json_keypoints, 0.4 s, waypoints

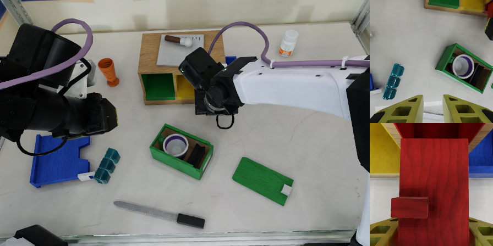R 375 -40 57, 50 0 -86, 0 -100 0, 44. L 232 186 209, 44 -22 -87, 2 -97 26, 16. Camera -41 14 619, 54 4 -84, -1 -100 -5
{"right": {"points": [314.5, -39.6, 161.0, 375.0, -8.0, 57.3, 374.7, -71.9, 57.3]}, "left": {"points": [179.2, 212.6, 313.7, 232.9, 168.9, 214.0, 232.0, 203.8, 204.8]}}

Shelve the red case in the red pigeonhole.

{"right": {"points": [320.4, -41.7, 157.5, 377.4, -33.7, 51.7, 377.4, -53.7, 52.1]}, "left": {"points": [179.2, 212.7, 313.7, 232.8, 169.1, 214.0, 232.0, 203.6, 204.9]}}
